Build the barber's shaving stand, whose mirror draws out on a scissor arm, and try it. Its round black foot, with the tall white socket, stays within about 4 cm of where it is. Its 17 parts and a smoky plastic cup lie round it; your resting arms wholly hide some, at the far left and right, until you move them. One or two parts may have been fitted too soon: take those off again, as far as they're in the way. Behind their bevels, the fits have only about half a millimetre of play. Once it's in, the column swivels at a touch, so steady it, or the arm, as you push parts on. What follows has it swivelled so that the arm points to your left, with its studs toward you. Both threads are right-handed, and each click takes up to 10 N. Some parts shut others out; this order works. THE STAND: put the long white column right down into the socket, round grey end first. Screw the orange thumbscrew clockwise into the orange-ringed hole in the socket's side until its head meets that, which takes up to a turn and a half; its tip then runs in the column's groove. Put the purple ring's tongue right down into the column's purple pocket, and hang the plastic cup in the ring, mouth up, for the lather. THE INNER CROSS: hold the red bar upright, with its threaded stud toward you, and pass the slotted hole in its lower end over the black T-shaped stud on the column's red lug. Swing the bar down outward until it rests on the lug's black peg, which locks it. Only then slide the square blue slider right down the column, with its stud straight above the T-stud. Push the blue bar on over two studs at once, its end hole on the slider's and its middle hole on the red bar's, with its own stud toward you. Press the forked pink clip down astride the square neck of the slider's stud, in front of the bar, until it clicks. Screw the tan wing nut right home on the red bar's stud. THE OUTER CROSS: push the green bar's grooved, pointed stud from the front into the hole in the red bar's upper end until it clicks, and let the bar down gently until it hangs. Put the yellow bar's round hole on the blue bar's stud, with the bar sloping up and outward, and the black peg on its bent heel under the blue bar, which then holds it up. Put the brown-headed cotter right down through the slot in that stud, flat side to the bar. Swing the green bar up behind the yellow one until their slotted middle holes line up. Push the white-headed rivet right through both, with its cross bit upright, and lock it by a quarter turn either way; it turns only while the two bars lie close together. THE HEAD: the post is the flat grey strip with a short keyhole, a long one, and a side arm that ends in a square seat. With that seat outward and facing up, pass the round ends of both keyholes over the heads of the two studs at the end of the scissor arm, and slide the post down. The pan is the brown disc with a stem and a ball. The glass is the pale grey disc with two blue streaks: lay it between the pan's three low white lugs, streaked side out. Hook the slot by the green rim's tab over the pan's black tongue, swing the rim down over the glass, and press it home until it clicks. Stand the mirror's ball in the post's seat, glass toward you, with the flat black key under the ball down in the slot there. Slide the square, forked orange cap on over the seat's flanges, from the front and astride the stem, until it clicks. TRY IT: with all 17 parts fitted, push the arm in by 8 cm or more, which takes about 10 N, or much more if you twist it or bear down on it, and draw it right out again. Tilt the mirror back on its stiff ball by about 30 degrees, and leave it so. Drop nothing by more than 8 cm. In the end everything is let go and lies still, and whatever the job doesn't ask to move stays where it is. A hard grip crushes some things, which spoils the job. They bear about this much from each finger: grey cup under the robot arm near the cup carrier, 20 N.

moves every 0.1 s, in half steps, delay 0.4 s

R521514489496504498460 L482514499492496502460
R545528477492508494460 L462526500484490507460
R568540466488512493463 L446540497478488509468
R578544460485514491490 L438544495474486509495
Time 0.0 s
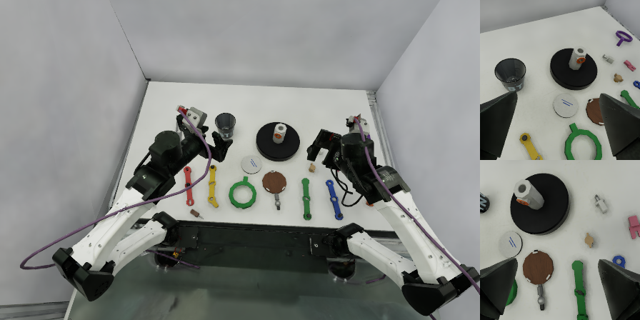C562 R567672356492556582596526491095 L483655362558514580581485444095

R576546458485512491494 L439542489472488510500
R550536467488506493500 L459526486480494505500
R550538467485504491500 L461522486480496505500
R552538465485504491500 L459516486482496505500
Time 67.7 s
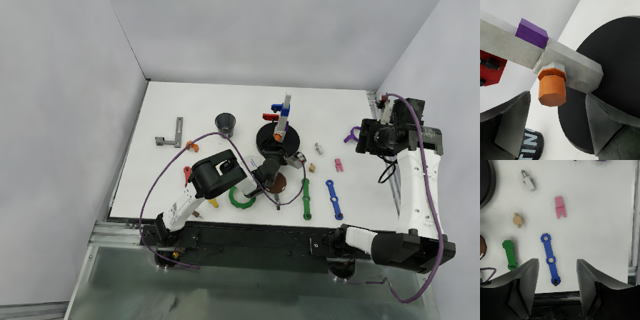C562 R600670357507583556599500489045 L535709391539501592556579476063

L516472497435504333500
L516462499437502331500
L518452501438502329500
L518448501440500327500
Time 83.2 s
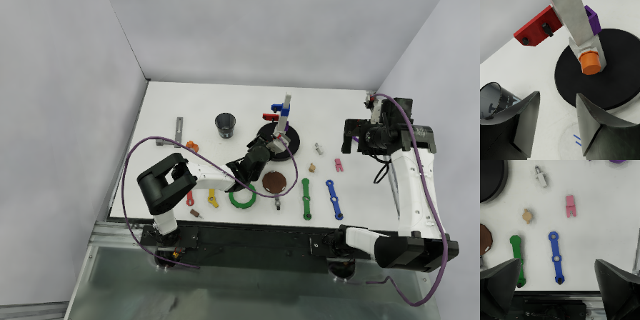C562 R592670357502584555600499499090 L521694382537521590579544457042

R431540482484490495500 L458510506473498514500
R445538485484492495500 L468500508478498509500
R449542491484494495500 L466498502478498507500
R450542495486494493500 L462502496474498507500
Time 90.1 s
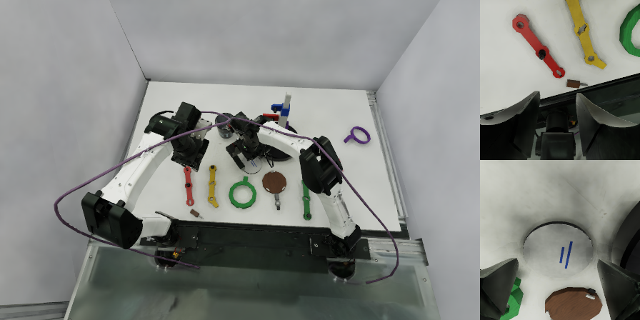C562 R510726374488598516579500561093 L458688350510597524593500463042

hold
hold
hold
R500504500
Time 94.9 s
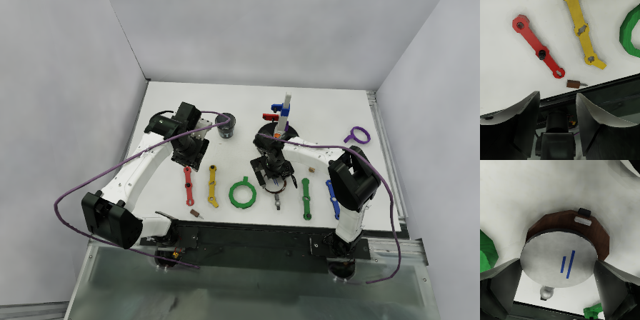C562 R531726351495599510592501539083 L458688350510597524593500463042

R509488516508504504490
R509488516508504504490
R509488516508504502490
R509488516508504502490
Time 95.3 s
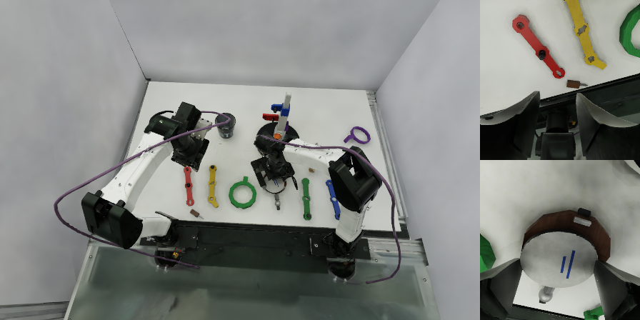C562 R532727351494599511592501539083 L458688350510597524593500463042

R509488516506504502490
R509488516506504502490
R509488516506504502490
R509488516506504502490
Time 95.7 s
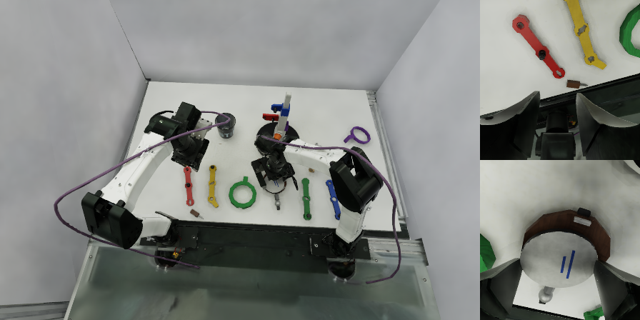C562 R532726351494599511592502539083 L458688350510597524593500463042

R509488516506504502490
R507488514506504500490
R505488510506502500490
R500490504
R498490500
R498492496
R498496496
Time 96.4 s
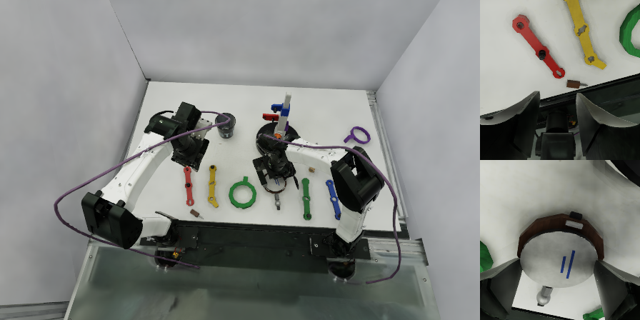C562 R533726353493599513593501536083 L458688350510597524593500463042

R498498494
R498500494
R498500494
R500500496
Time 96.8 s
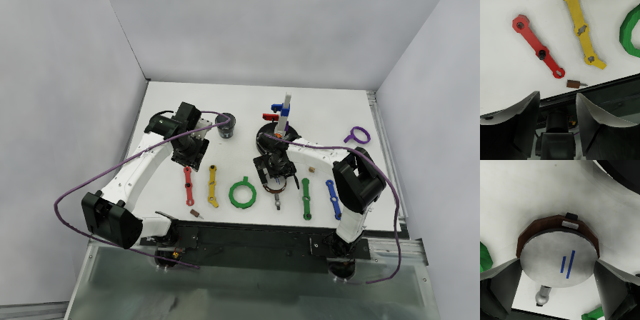C562 R533725354493599515593501536083 L458688350510597524593500463042

R500500496
R500502496
R500500496
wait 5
R496504500
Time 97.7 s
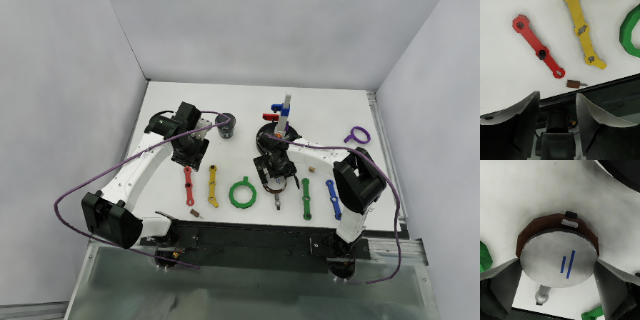C562 R533725354494599515593501536083 L458688350510597524593500463042

R496508498
R496506498
R496506498
R496506498
R496506498
R496506498
R496506498
R496506500
R496506500
R498506500
R500506500
R502506500
R500504500
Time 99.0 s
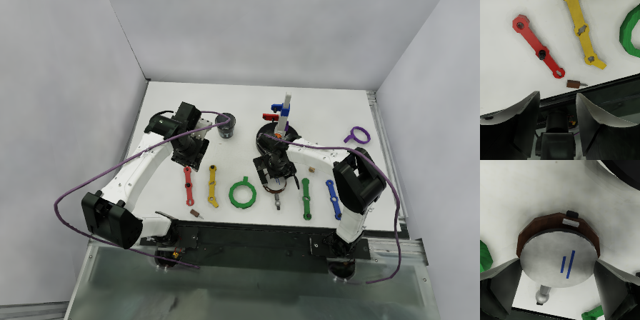C562 R533725353493599515593501536083 L458688350510597524593500463042

hold
hold
hold
hold
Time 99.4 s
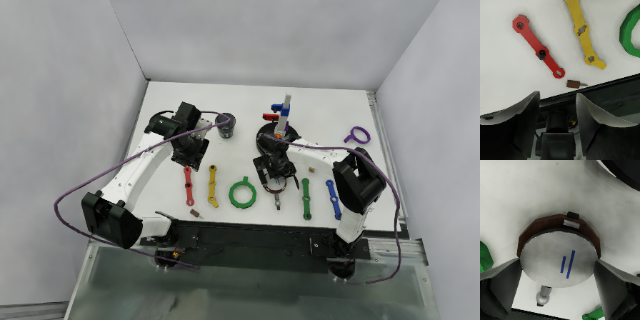C562 R533726354493599515593501536083 L458688350510597524593500463042

R500506500
R500508500
R500508500
R500508500500498500490
R500506500
R500504498
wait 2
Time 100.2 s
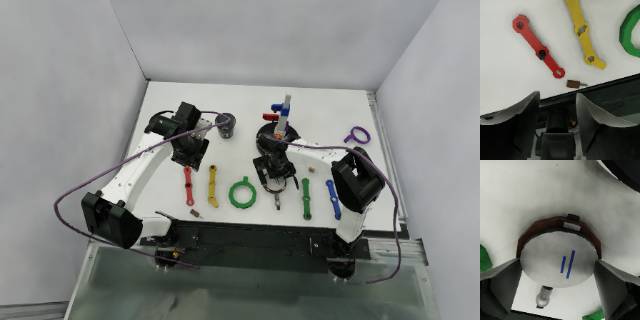C562 R533726354493599515593501536083 L458688350510597524593500463042

hold
R502502498500498500514
R502500498500498500512
R502500500500498500512
hold
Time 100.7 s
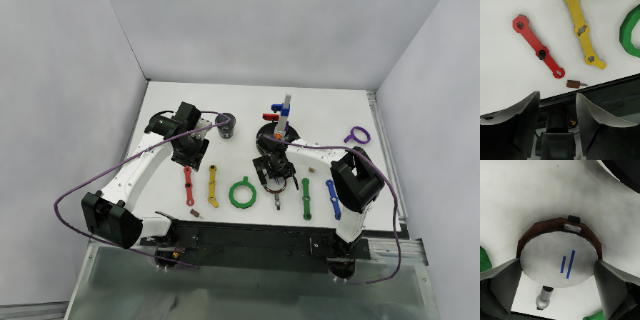C562 R533727354493599515593501536083 L458688350510597524593500463042

hold
hold
hold
R502494500
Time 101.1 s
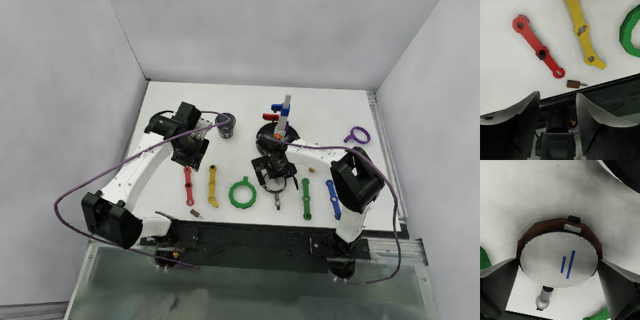C562 R533727354493599515593501536093 L458688350510597524593500463042

R502488498
R502478498
R500468498500502500500
R505450480506508500500
R506434464512516501500
R507434440520526505500
R510444433524532507500
R513464439524536507500
R508478471520532505500
R503482486520532505460
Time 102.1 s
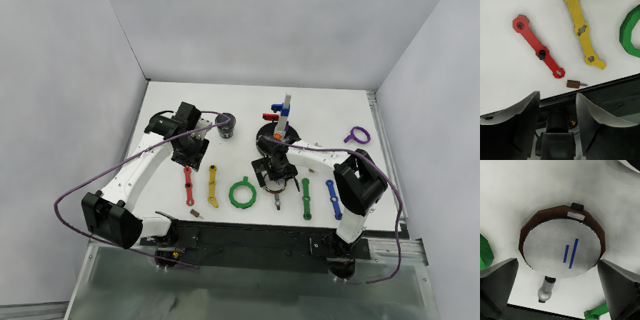C562 R533724350493599516593501536094 L458688350510597524593500463042

R500482494520528505460
R499480490522526505460
R499478490520524507483
R500478498520522507487
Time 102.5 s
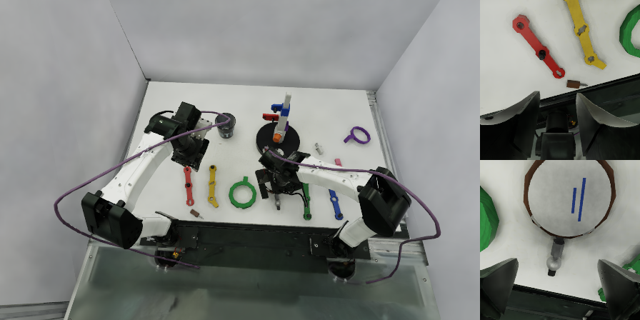C562 R535720338494597523596500527089 L458688350510597524593500463042

R500480502518522507495
R500482502516520505500
R498482500516518505500
R500480500516518505500
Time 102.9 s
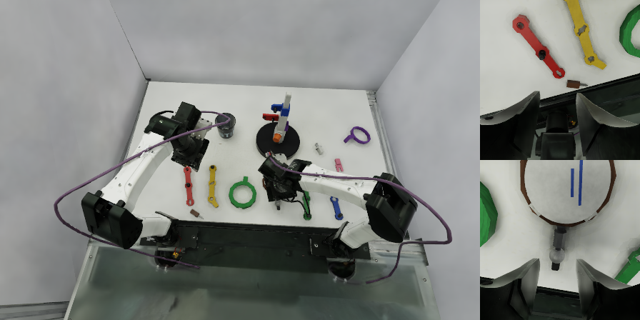C562 R535720334495596529598499520041 L458688350510597524593500463042

R500482506514516505500
R501482512512514505500
R501482514512512503500
R503484514510510503500
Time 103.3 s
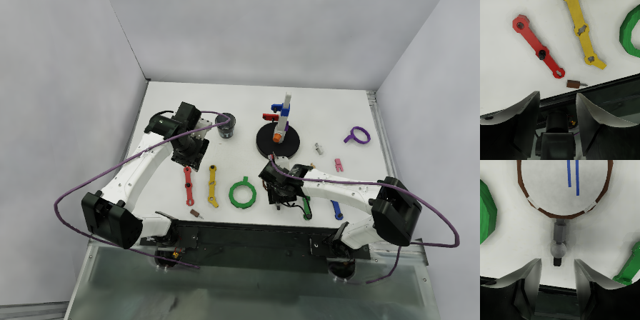C562 R535720331496595532599499515039 L458688350510597524593500463042

R501484514510508503500
R501484514510508503500
R501486514508506502500
R501490510506506502500
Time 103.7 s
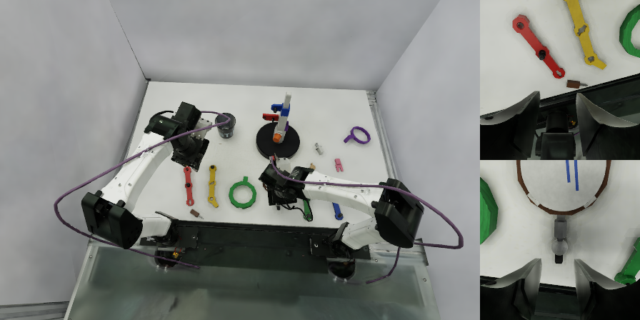C562 R535719331496594534599499513039 L458688350510597524593500463042

R498494506
R498496504
R498496502
R496496502
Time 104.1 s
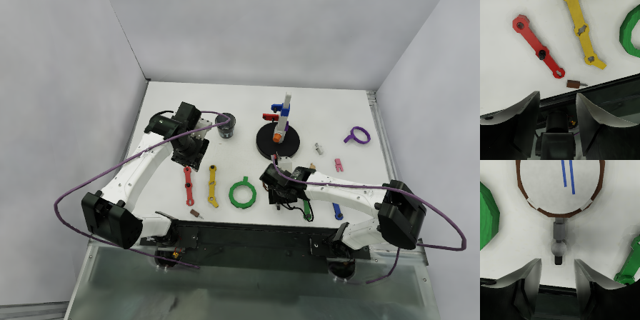C562 R535718332496593537599500510039 L458688350510597524593500463042

R496496500
R496496500
R496496500
R498496500
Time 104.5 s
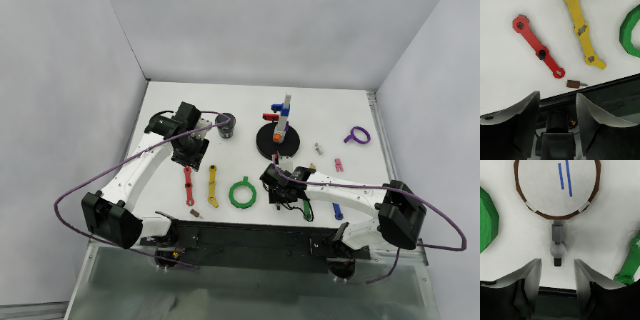C562 R535718332497592538600500509039 L458688350510597524593500463042

R498496500
R496496500
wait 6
L520512505494496500500
L541524510490492501500
L565536514484488503500
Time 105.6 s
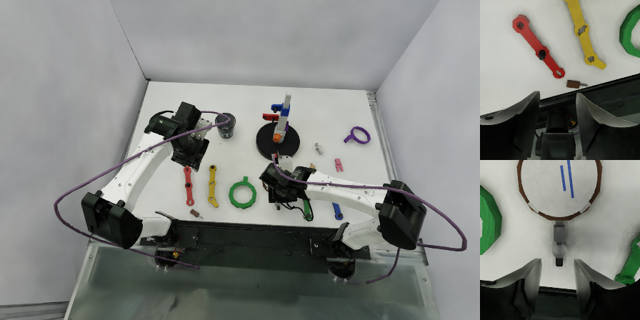C562 R535717333496592539600500509039 L458688350510597524593500463042

L577546522480484505500
L576544526480480505500
L576542526482478505500
L576542526480476505500
L573540522482478505500
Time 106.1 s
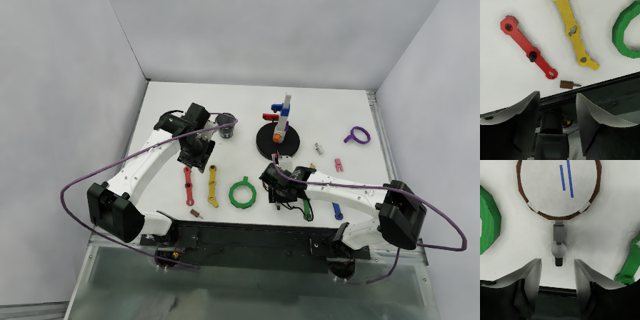C562 R535717332497592538600500509039 L464691350509598519593499463042

L575546518480480505500
L575550512480480507500
L571546508482482505500
L572552506482484505500
